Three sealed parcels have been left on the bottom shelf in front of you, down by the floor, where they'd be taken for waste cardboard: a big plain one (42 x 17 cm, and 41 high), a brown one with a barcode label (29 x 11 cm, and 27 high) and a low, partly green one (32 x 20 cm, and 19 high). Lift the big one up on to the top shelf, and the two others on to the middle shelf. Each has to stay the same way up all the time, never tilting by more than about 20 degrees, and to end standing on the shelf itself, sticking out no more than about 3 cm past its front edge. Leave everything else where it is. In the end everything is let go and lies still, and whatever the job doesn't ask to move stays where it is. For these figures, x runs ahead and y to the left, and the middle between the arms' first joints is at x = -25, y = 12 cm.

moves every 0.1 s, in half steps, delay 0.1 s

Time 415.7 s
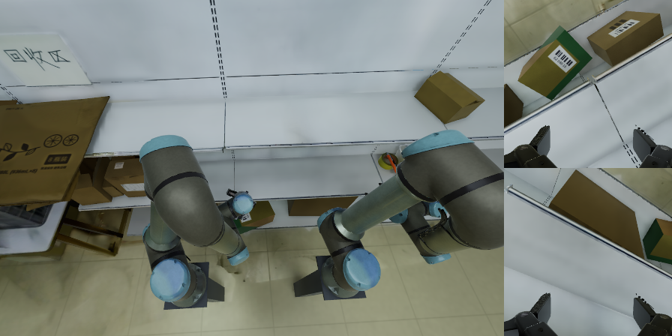C558 R645752375476576560415513449088 L483761371491586550412470537087

R514526498504496499500 L519528497502504500500
R514526498 L519528497502506502500
R514526498504496499500 L519528497
R514528498 L520528499502504502500
R515528496502496498500 L519528497
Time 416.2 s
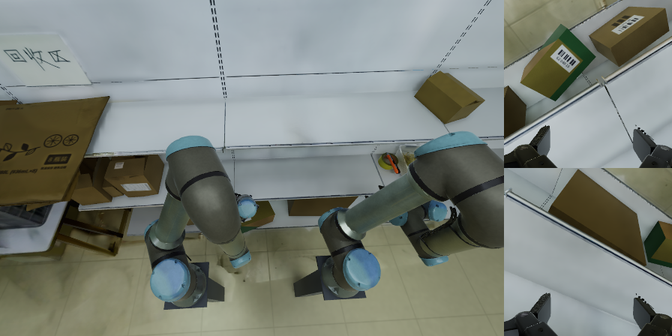C558 R648758375475575561416515447088 L487767370492586551414468540087

R515528496502496498500 L519528497502504502500
R512526498 L519528497
R512526498504496499500 L519528497502506502500
R512526498 L519528497
R515528496505496497500 L517530497502506502500
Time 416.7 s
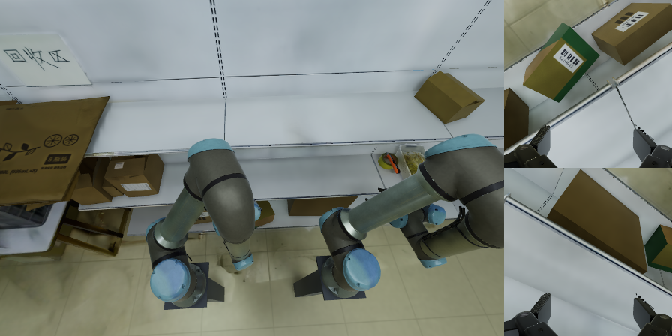C558 R651764374473574562418517445088 L491774369492585552416467542087

R512528498 L518530499
R514528498502496498500 L519528497502504502500
R512526498502496498500 L519528497504504501500
R514528498 L519528497
R512528498504498499500 L517530497502504500500
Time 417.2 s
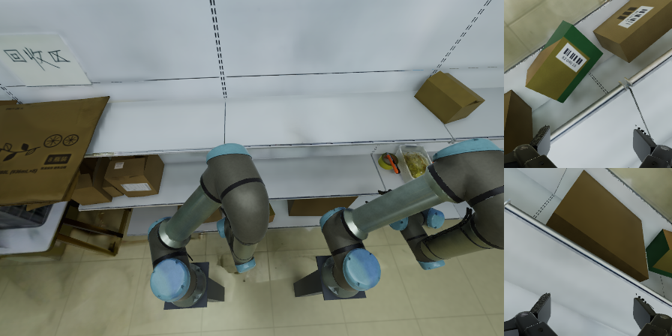C558 R653770374473573563420519443088 L494780369493584554417465544087

R514528498504496499500 L519528497502504502500
R513526496504496499500 L519528497502506502500
R512528498502496498500 L519528497
R512528498502498498500 L518530499502504502500
R512528498505496497500 L519530497502504502500
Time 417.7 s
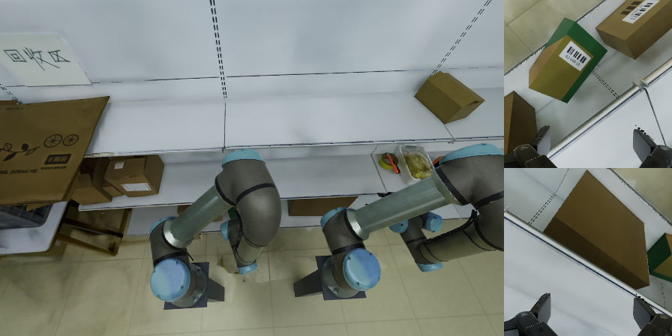C558 R656777373472571564422521442088 L498786368493583555419463546087

R512528498 L519528497504506503500
R512528498504496499500 L517528497
R512528498 L517530497504504503500
R512528498502496498500 L518530499502504502500
R512528498503496496500 L519528497502506502500
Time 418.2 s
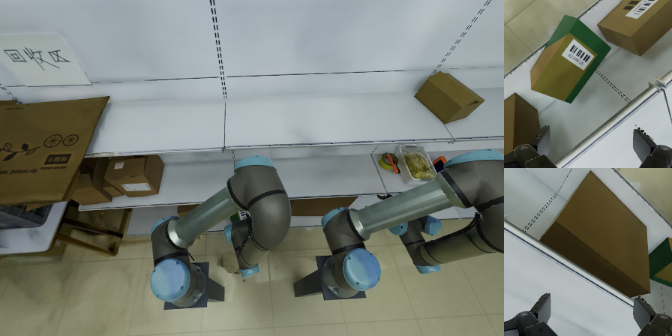C558 R658783373471570565423524440088 L502793367494582557421461548087

R512528498505496497500 L518528499502506500500
R512528498505496497500 L519530497504504501500
R512530500 L518530499504504503500
R512530500502496498500 L518528499504504503500
R512530498504496499500 L516528499502506502500
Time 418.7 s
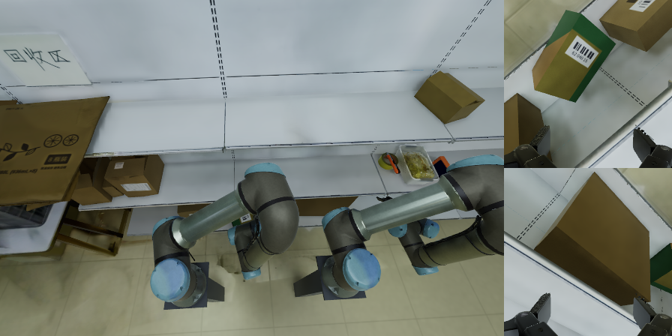C558 R660789372470569566425526439088 L506799367495581559423459550087

R512528498505496497500 L518530499502506500500
R512528500505496497500 L518530499502506502500
R512528500 L518530499504506503500
R512528500504496499500 L518528501504506503500
R512530500504496499500 L518528501504506501500
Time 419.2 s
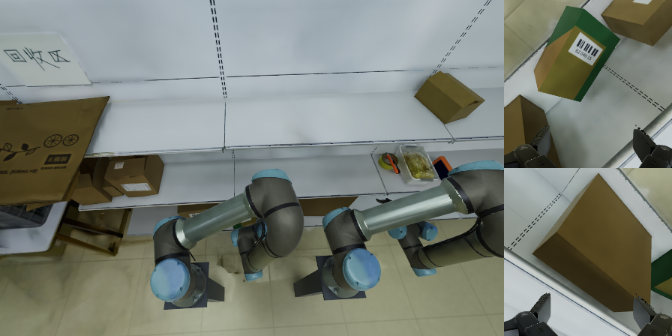C558 R662795372469568567428529437088 L510805367496579561426457552087

R512530502505496497500 L518528501504504503500
R512530500505496497500 L518528501504506503500
R512528500505496497500 L518530503504506503500
R512528502505494497500 L518530503504506503500
R510528504505496497500 L518530503504506503500
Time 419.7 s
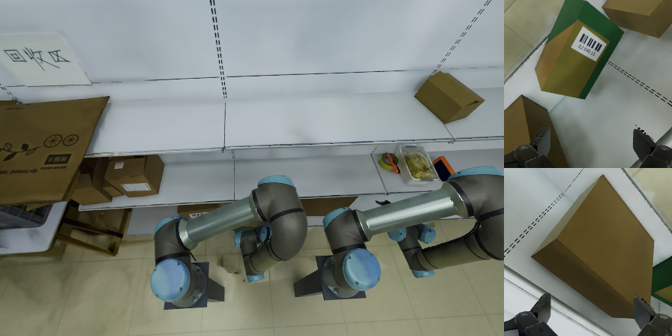C558 R665802373468566568431533436088 L514812368498578563429454554087

R510530504505496497500 L518528503504506503500
R512530504504496499500 L517528505504506501500
R513530504505494497500 L519528505504506501500
R512528504505494497500 L519528507504508503500
R510528504505496497500 L519528505504508503500
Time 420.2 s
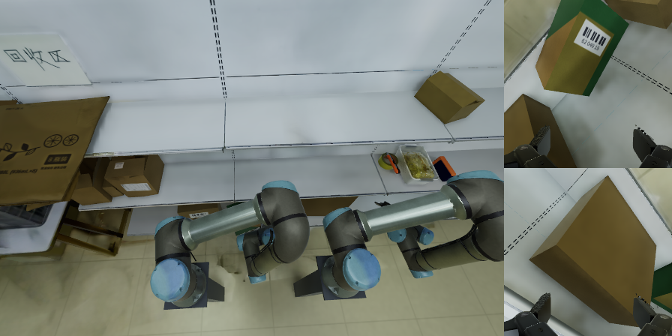C558 R667809374467564569435537434088 L518818369500576565433452556087

R512528504505496497500 L519526507506508503500
R511530506505496497500 L519528507506506503500
R511530508505494497500 L519528509506506503500
R511528508505494497500 L517528509504506503500
R511528510507494497500 L516526511504508503500
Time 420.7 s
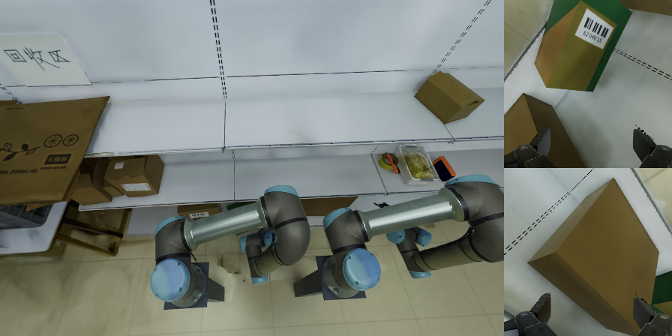C558 R670815375466563570438541433088 L522824371502573568437448558087

R511528510507494497500 L518524513506508503500
R508528511507494497500 L518526515506508503500
R509528510505494495500 L518526513506508503500
R508526511505494495500 L516526513504508503500
R510526512505494495500 L516524515506508503500
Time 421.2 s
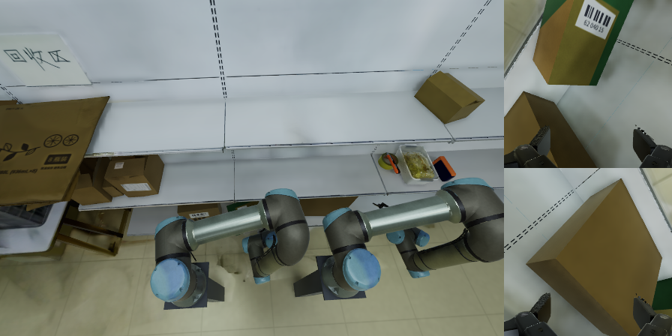C558 R672821377465561571442546432088 L526829373505571570441445559087

R510526514507494497500 L515522519506508503500
R510528514507494497500 L517522517506508503500
R508526515505494497500 L517522519506508503500
R507524517505494495500 L517522519506508503500
R507524517505494495500 L515522521506508503500
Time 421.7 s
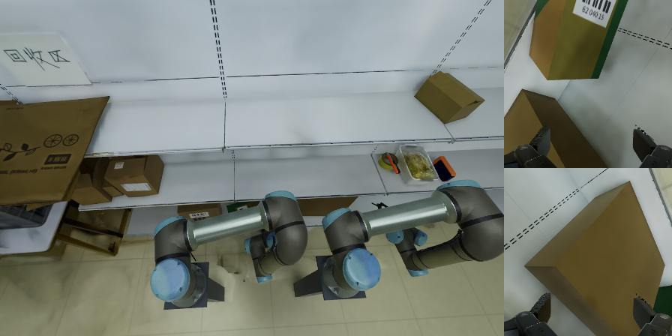C558 R674826380463559572447550432088 L530834377508568573447441561087

R508522515507494495500 L513520518504506503500
R504516511 L510514514504504503500
R504514511502496498500 L508512513504504503500
R504514511502496498500 L508512513504506503500
R506516513 L510514514504506501500
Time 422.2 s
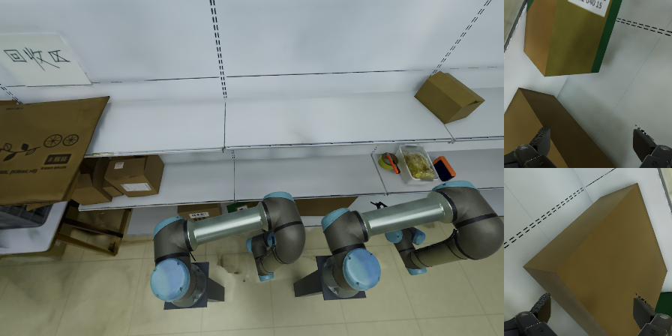C558 R675830383462557572451554431088 L533837381510566575451438561087

R504514511505496497500 L510512514
R504512511 L508510511502504500500
R503510509 L506508511502504502500
R503510509502498498500 L507510509
R503508507 L505508509502502502500
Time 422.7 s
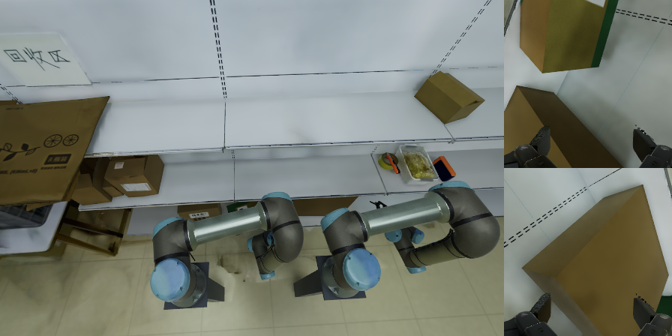C558 R676833385461557573453556432088 L535839383512565575453437562087

R503508507 L503508509
R501506506502498498500 L503506507502504502500
R503506509 L505506507
R503506507 L503506507
R501506506500498500500 L503506507502502500500
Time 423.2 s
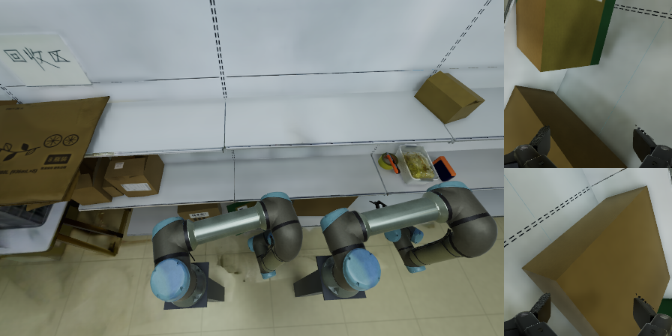C558 R677834386461556573454557432088 L536840385513564576455436562087

R501506504 L501506506
R501504504502498498500 L503504505
R501504504 L501504504
R501504504 L501504504
R501504504 L501504504502502500500
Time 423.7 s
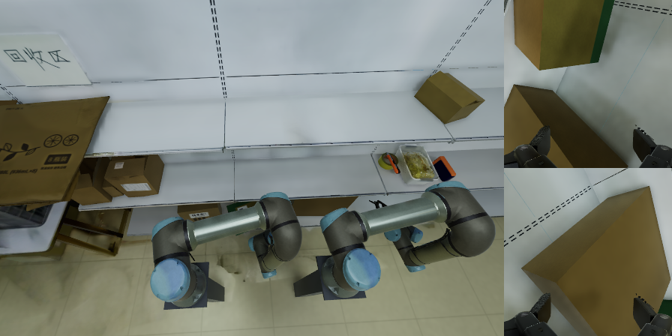C558 R677835387461556573455558432088 L536841386513563576455435562087

R501504504500498500500 L501504504
R501504504 L501504504
R501504504502498498500 L501504504
R501506504 L501504504502502502500
R501504504 L501506504
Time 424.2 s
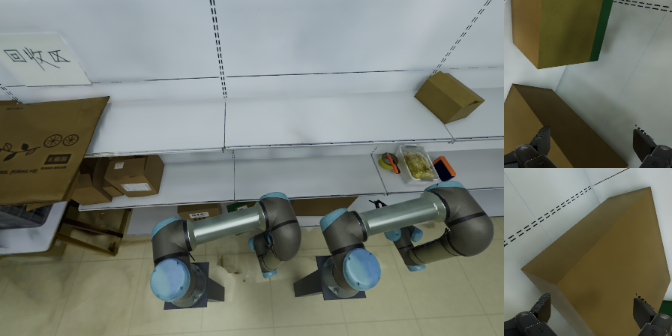C558 R677836388460555573456559432088 L537841387514563577456434561087

R501504504 L501504504
R499502504 L501504504
R502502502
hold
hold
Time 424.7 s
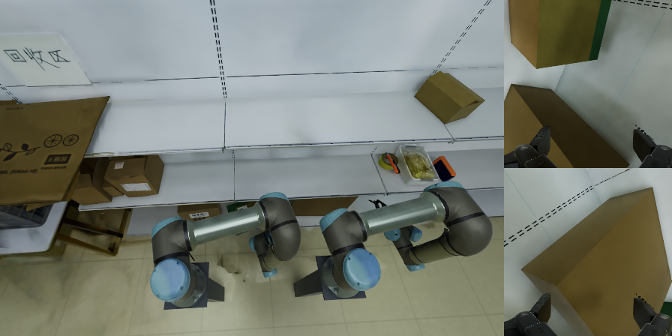C558 R677836389460555573456559432088 L537842387514562577457434561087

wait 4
R505506509500496498500 L507504509500502500500
R507512519503494496500 L511508520502504502500
R510516528503492494500 L516512527504506503500
R508516528505492497500 L516512527504506503500
R508516528503492496500 L516512527504506503500
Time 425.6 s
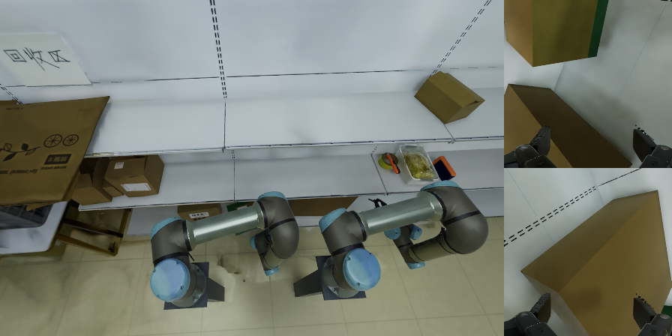C558 R679839393458555573461562431088 L540844392516561578460432562087

R508516526505494497500 L516510527502506502500
R508516528503494494500 L516512527502506502500
R508516528505494495500 L516512527502506502500
R505516529505494495500 L514512527504506503500
R506516527505494497500 L514512527504506503500
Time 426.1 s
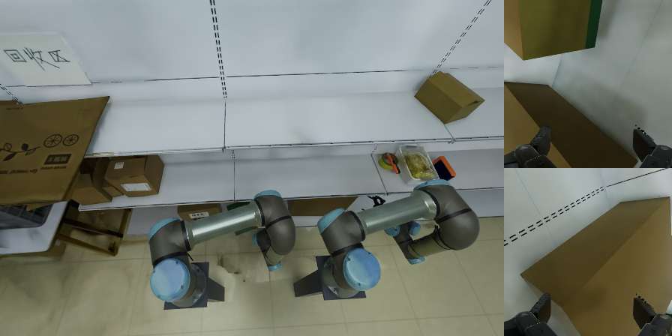C558 R681842399457554573467565432088 L543847397518560578464430562087

R508514528505494497500 L514512525504506503500
R508516528505494497500 L516512527504506503500
R506516527505496495500 L516512525504506503500
R504516527505496495500 L516510527504506503500
R504516527505494495500 L516510527502506502500
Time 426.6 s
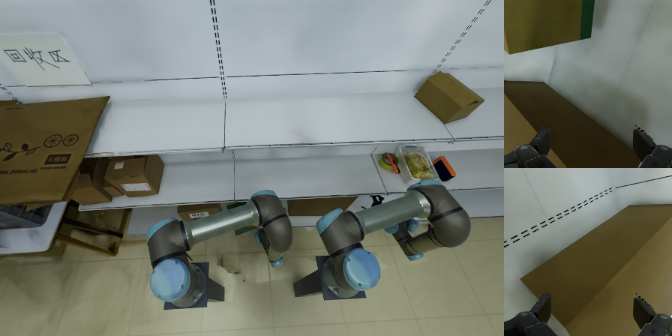C558 R683846405456553573472569433088 L547849404521558579469428562087

R505516529505494497500 L516512527502506502500
R505516529505494497500 L516512527504506503500
R503516529505496495500 L514512525504506503500
R503516529507496495500 L514512527504506503500
R501516529507496495500 L514512527504506503500
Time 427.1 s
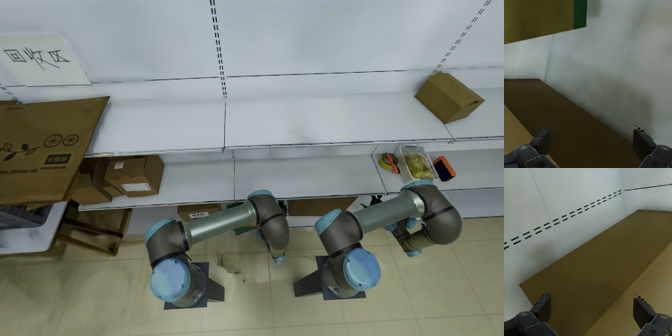C558 R684850412455551574477573436088 L551852410523557579473426562087

R503516529507494497500 L516512527504508503500
R501518529505494495500 L516512527504508503500
R501516529505494495500 L516512527504508503500
R501516529505496495500 L516512527503506505500
R501516529507496497500 L514512527503506505500
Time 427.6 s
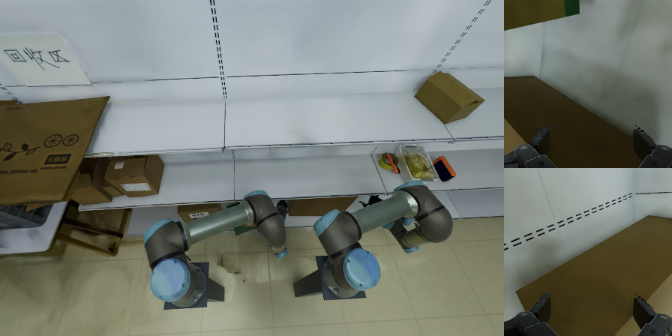C558 R685853418454549574482576438088 L554855416526555579479423561087

R501516529507496497500 L516512527504508503500
R499516528507494495500 L516512527504508503500
R499516528505494495500 L516512525504508503500
R499516530505494495500 L514512525503508505500
R497516530505494495500 L514512527506510503500
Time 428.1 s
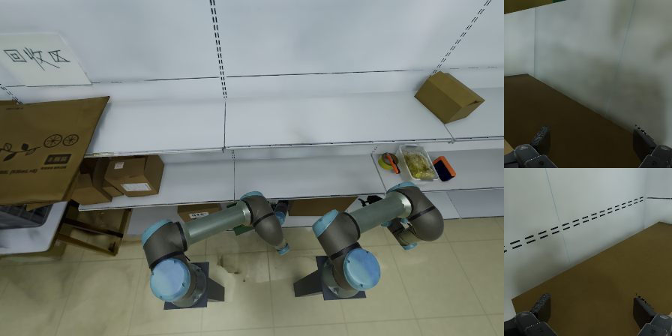C558 R685857424453548574488580441088 L558858422530554579485421560087

R497516530507492495500 L514512527505510505500
R495516528507492495500 L516512527506510503500
R497514530505492495500 L516512527505510505500
R493514527503492494500 L516510527506510503500
R495508519503494496500 L510508516504506503500
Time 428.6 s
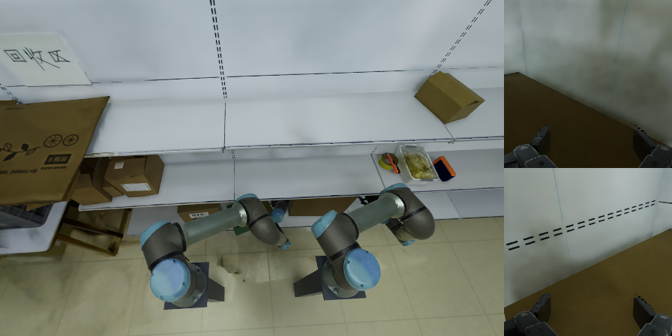C558 R685860430451547574494582444088 L561860428534552579491418557087

R493508515502492498500 L508506513504508503500
R493508517502492498500 L510508514503508505500
R493508519501490496500 L511506518505510505500
R488506514501492496500 L514506512504506503500
R484504510500494498500 L515504509504506503500
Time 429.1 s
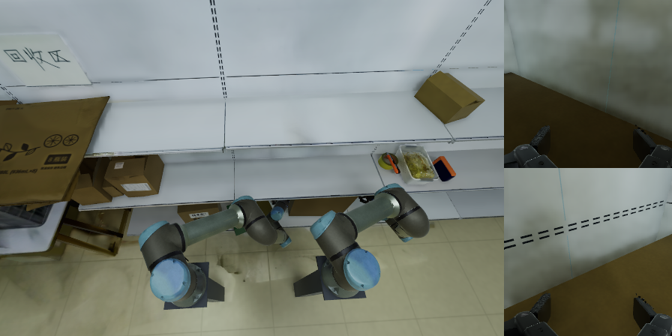C558 R684861434448547571499583445088 L563861431538550578497417555087

R483504507500496498500 L517504507
R485504506 L513502504
R485502504 L512502502
R488500502 L512500500
R486498502 L514500500
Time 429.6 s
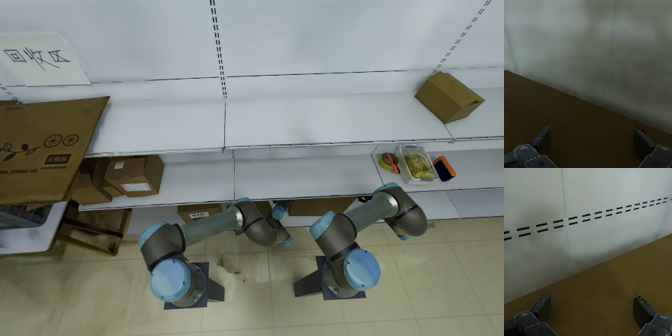C558 R680863435447547570501583445088 L566862432539550578498416555087

R489496502 L512500500
R491496503 L510500500
R492496501 L511500498
R495496503 L509500497
R495496503 L509500497
